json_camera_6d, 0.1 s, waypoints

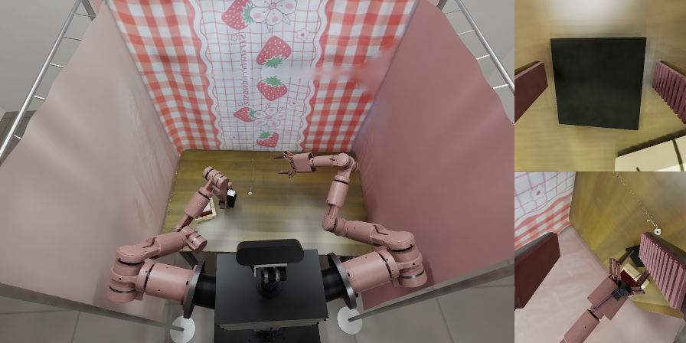R 100 -30 1340, -73 5 69, 30 92 26, 64. L -143 147 1459, 18 43 89, -21 90 -39, 81. Camera 1330, -1 -53 -85
{"right": {"position": [0.100, -0.030, 1.340], "rotation": [0.618, -0.393, 0.681, 0.301, 0.918, 0.257], "gripper": 0.064}, "left": {"position": [-0.143, 0.147, 1.459], "rotation": [0.961, 0.115, -0.250, -0.208, 0.897, -0.390], "gripper": 0.081}}

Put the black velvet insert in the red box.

{"right": {"position": [0.098, -0.029, 1.340], "rotation": [0.613, -0.397, 0.683, 0.305, 0.916, 0.259], "gripper": 0.065}, "left": {"position": [-0.142, 0.151, 1.466], "rotation": [0.961, 0.113, -0.251, -0.207, 0.898, -0.389], "gripper": 0.081}}
